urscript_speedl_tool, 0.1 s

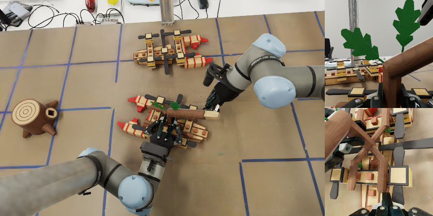R 98 690 289, -49 84 -24, 22 39 89, 1. L -17 674 274, 32 -1 95, 95 0 -32, 25. Camera 786, -6 91 41, 100 7 0

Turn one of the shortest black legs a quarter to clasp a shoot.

speedl(in_tool([0.009, 0.078, -0.037, 0.00, 0.00, 0.00]), a=5) # right
rq_move(255) # right
speedl(in_tool([-0.003, -0.002, 0.003, 0.00, 0.00, 0.00]), a=5) # left
rq_move(255) # left
